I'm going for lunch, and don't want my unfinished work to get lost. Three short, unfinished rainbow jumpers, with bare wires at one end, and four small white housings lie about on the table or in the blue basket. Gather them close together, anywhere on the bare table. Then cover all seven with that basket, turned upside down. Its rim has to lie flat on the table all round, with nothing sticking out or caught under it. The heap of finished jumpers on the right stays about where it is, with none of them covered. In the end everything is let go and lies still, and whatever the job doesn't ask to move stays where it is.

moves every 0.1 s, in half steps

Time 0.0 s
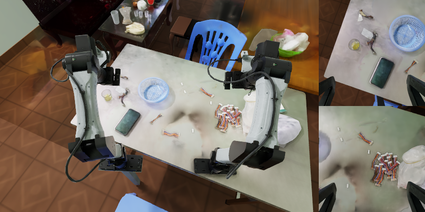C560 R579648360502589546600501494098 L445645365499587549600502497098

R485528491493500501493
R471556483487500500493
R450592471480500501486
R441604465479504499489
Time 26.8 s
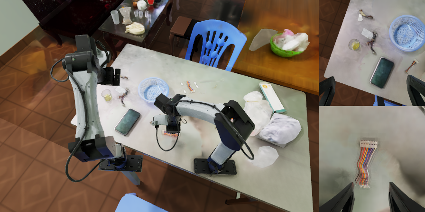C560 R517715336502600501504499600049 L445645365499587549600502497098

R500558472
R512550480495506494500
R513540487494506492500
R511538488494504492500
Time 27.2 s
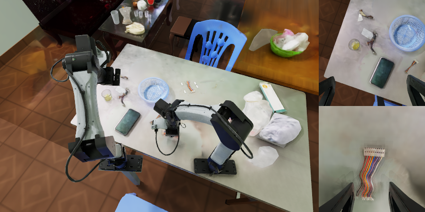C560 R516720335501600502504498600049 L445645365499587549600502497098

R512536490495504494500
R512536490495504494500
R514530489494504492500
R514526489494504492500
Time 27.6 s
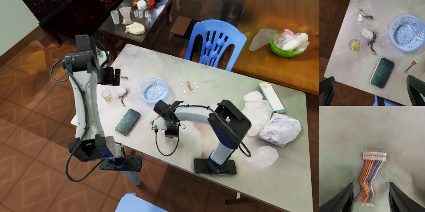C560 R516722335501600502504498600049 L445645365499587549600502497098

R514520489495504494500
R512520490495504494500
R512518490495504494500
R511518491495504494500
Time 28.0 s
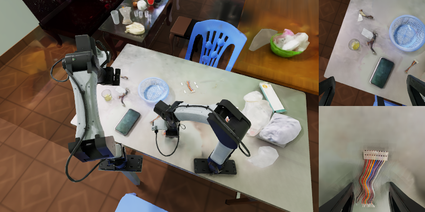C560 R517723334502600501505499600049 L445645365499587549600502497098

R511516491496502495500
R506510495
R505506496
R505506496
R505506496
R505506496
R505506496
R505506496
R505506496
R505506496
R505506496
R505506496
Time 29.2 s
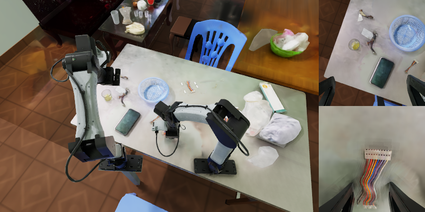C560 R517724334503600500506500600049 L445645365499587549600502497098

R505506496497500497460
R505506496497500497460
R505506496499500498473
R505506496497500497481
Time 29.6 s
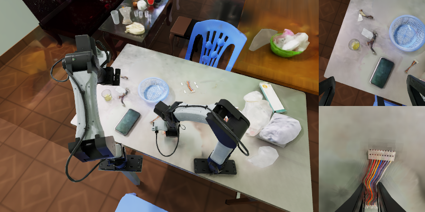C560 R517724334503600500506500600019 L445645365499587549600502497098

R505506496497500497481
R505506496497500497481
R506472498499512498490
R507436499499522498490
R518422545501540502490
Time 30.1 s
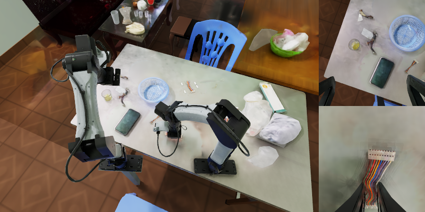C560 R521721331509599495512504599019 L445645365499587549600502497098

R513414602512552511490
R526434641514556514490
R541458647513552510490
R552478643508548507490
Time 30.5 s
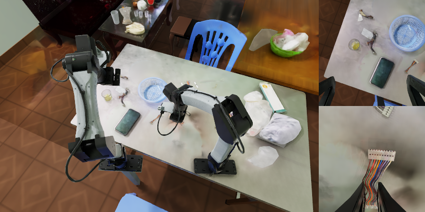C560 R525714352503600499541500591019 L445645365499587549600502497098

R555484641507546505490
R554482644507546505490
R554480644509546505490
R554480644509548505490
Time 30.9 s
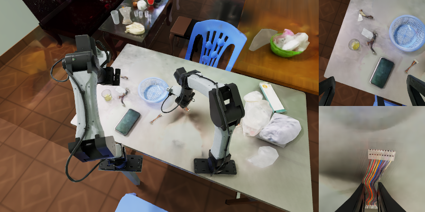C560 R534714375501600501563498577019 L445645365499587549600502497098

R557480644508548504490
R559480646507550505490
R561482646509550505490
R561482646509552505490
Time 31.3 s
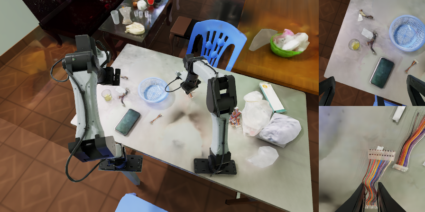C560 R543714398501600502581498558019 L445645365499587549600502497098

R562484643509552505490
R548506613509542505490
R535528582508532504490
R520530541504518502490
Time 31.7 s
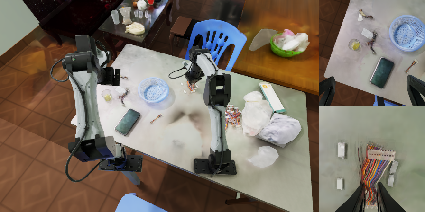C560 R550718414501600504591498541019 L445645365499587549600502497098

R511524520503510503490
R510510515504506502490
R509508508
R510512502
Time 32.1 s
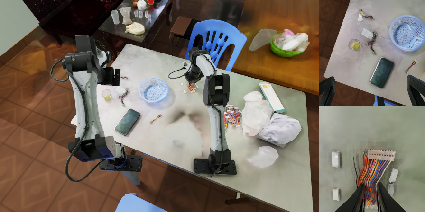C560 R550720416500600506592497539019 L445645365499587549600502497098

R511514501
R510510500
R511506501
R510504502
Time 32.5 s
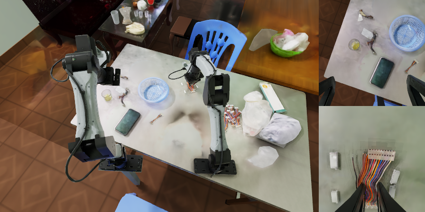C560 R550721416501600506592497538019 L445645365499587549600502497098

R510504502
R510504502
R510504502
R507502502
hold
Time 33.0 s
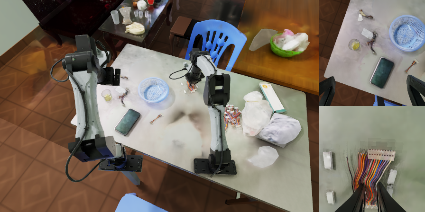C560 R551722416501600505593497537019 L445645365499587549600502497098

hold
R497496503
R497496503
R497496503
R497496503
R498496501
R500496503
R500496503
R500496503
R500496503503500500514
R500498503503500500514
R498498501502500499511
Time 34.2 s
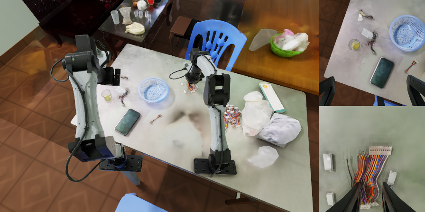C560 R551722417500600506593498537032 L445645365499587549600502497098

hold
hold
hold
R499464496500474497500
R498432494501450494500
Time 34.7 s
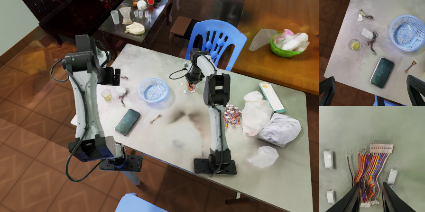C560 R551721415500600504591498541032 L445645365499587549600502497098

R466430471503424495500
R433446449507408497500
R403464409503396495506
R381464391502388496506
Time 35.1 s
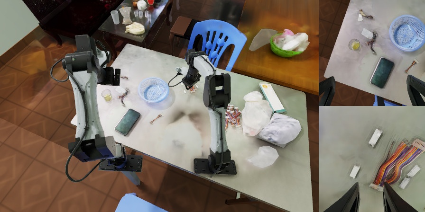C560 R543717405501600502566498575036 L445645365499587549600502497098

R379466385502386496506
R385470387503388497500
R390476386502390499505
R391478385500390497500
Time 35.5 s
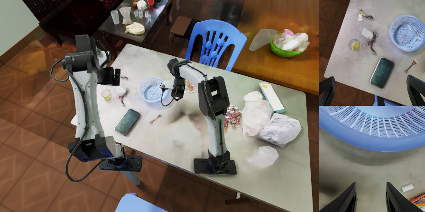C560 R524715386502600501515499599042 L445645365499587549600502497098

R391480385500390497505
R390480386502390499500
R394484388502390499500
R397488388502392499500
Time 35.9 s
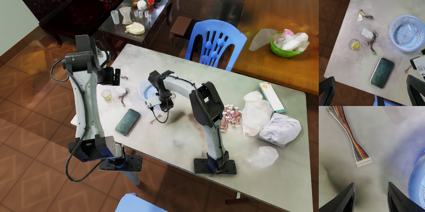C560 R506715367503600499460502592046 L445645365499587549600502497098

R426512418500418500500
R457538447501444502500
R487540474500470500500
R505536483497484497500
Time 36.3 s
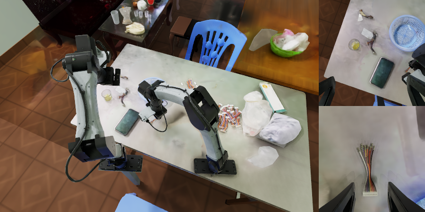C560 R497719360502600501436500577046 L445645365499587549600502497098

R505528491497490497500
R505530491497494497500
R507532489496494495500
R508534488496494495500
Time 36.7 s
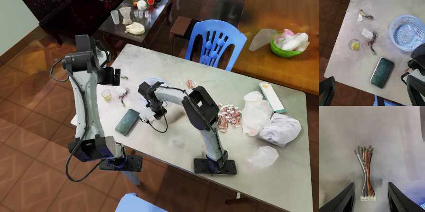C560 R497722360501600502435499576046 L445645365499587549600502497098

R508528488496494495500
R508520488496496495500
R507516489496496495500
R507516489496496495500
R507516489496496495500
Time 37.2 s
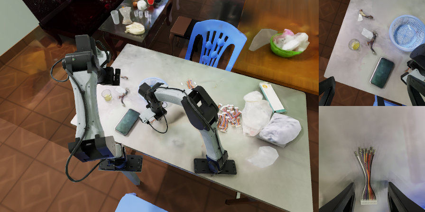C560 R497723360501600502435499576046 L445645365499587549600502497098

R507514489496496495500
R505512491497496497500
R502508493
R501506494
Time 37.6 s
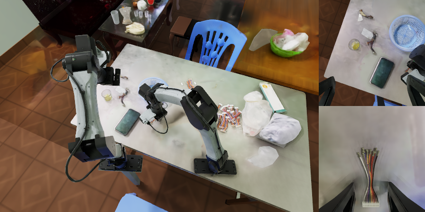C560 R498724359502600501434501576046 L445645365499587549600502497098

R501506494
R502506493
R501506494
R501506494
R502506493
R501506494
R501506494
R502506493
R501506494499498498460
R501506494499498498460
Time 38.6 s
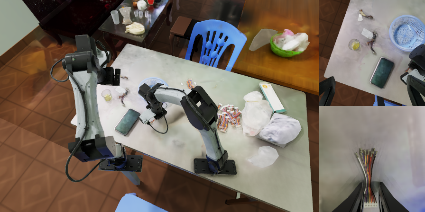C560 R497724360502600502434500575016 L445645365499587549600502497098

R504506492497500497477
R505506493497500497491
R505506493497500497491
R505504493497500497491
R503470495499512498491
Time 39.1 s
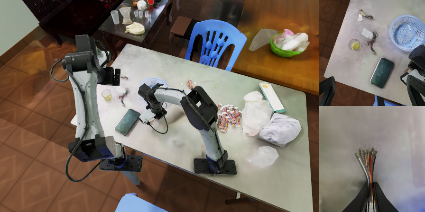C560 R498724359503600502434501575010 L445645365499587549600502497098

R503434495497522500491
R501390507501538502491
R482348535512550511491
R494360572521570519491
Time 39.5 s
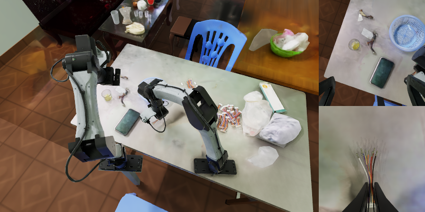C560 R501714355511599493446512583010 L445645365499587549600502497098

R519388593525588521491
R552422612522602518491
R570440621519608518491
R572448624521608516491
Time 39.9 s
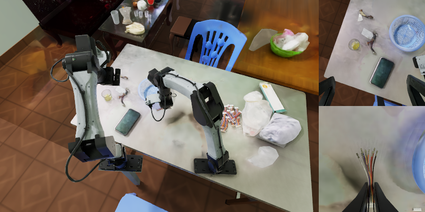C560 R511709368507600495491506599010 L445645365499587549600502497098

R572454624520608515491
R569462627520608515491
R570474628517608515491
R573478626516608513491
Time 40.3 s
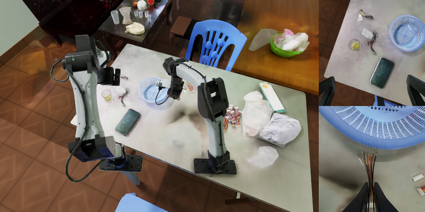C560 R524709384503600497543501590010 L445645365499587549600502497098

R575476627517608512491
R578472625516610510491
R581472622516610510491
R579486614515606509491
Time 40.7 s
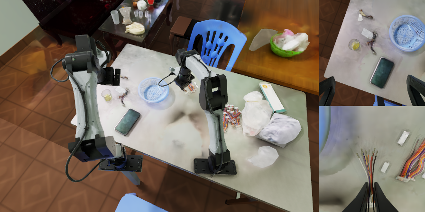C560 R535711402501600500583499556010 L445645365499587549600502497098

R573498603513600507491
R550518575508570504491
R532532552504542502491
R516522533504522502491
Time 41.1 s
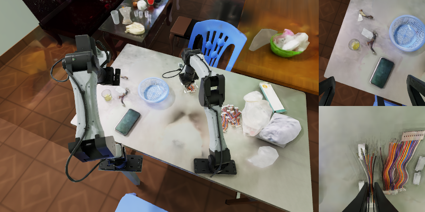C560 R541720410501600497596500528010 L445645365499587549600502497098

R513506528508514501491
R513486528513510503491
R511482530514510501491
R513484523511508501491
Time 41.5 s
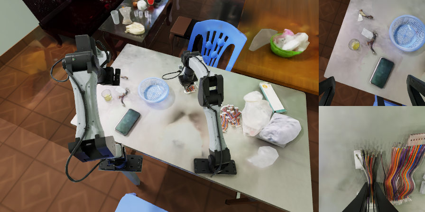C560 R541724411501600496597500526010 L445645365499587549600502497098

R513484523511508501491
R515480521511508501491
R514480520510508502491
R514480520510508502491
R514480520510508502491
R514478520510508502491
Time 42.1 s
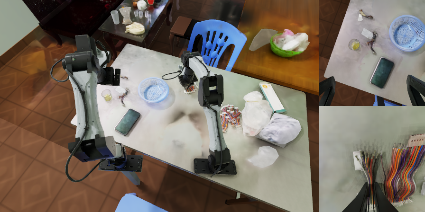C560 R541724411501600497597500525010 L445645365499587549600502497098

R514478520510506502491
R514480520508506501491
R511480514507504499491
R506480511507502499491
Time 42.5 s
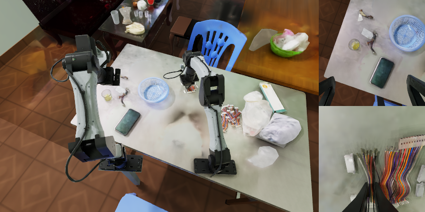C560 R543724412500600498597500523010 L445645365499587549600502497098

R499480508506500501491
R497482505
R498482504
R498482504
R498482504
R498482504
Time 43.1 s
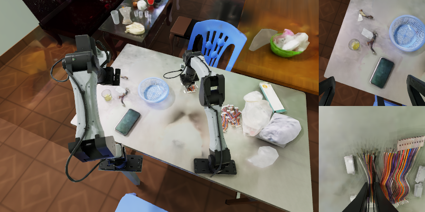C560 R543723413500600499597500522010 L445645365499587549600502497098

R498484504
R498490504
R500494503
R498498501
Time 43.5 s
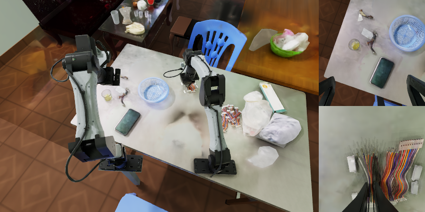C560 R543722414500600501597500522010 L445645365499587549600502497098

hold
hold
R500500500500500500514
R500500500500500500514
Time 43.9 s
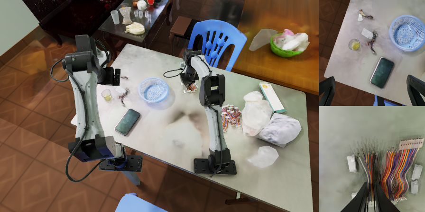C560 R543722413500600501597500522017 L445645365499587549600502497098

R500500500500500500511
hold
hold
hold
R499468498504500499500
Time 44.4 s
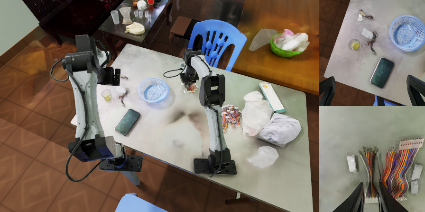C560 R543722413500600501597500522022 L445645365499587549600502497098

R497434500507500499500
R468412482516482495506
R439408469524466488506
R404442439522448480510
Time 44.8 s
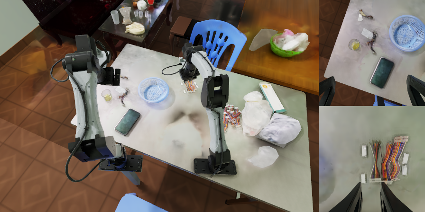C560 R538706411501599512595496530030 L445645365499587549600502497098

R382486418516436472508
R386520407509432464511
R397532408510432461508
R404524413514432460511
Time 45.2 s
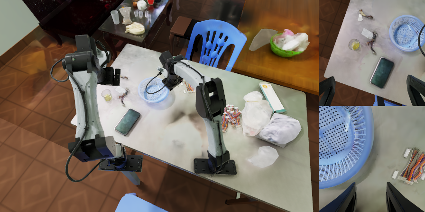C560 R516704397507597523576480562044 L445645365499587549600502497098

R405512417517432461508
R403508419520432461511
R402510420520434461508
R411516425520436461510
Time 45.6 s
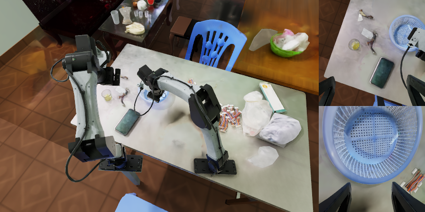C560 R496703383510592538543462582059 L445645365499587549600502497098

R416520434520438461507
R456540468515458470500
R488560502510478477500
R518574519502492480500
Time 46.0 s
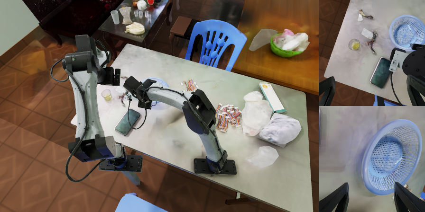C560 R485703378506587549521451584063 L445645365499587549600502497098

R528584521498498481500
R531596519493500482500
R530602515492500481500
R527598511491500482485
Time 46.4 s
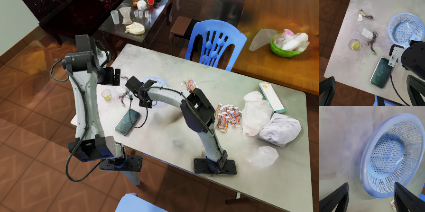C560 R486707382507586551520449584060 L445645365499587549600502497098

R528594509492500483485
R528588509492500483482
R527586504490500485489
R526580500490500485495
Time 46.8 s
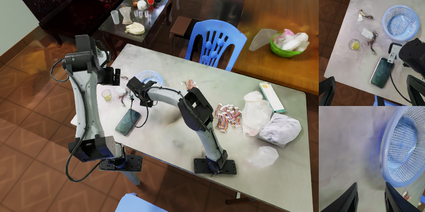C560 R486711385507586551519449584039 L445645365499587549600502497098

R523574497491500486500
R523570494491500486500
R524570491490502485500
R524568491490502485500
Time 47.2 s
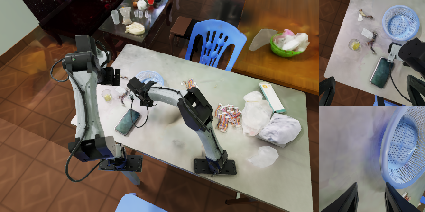C560 R486712385507586551519448584039 L445645365499587549600502497098

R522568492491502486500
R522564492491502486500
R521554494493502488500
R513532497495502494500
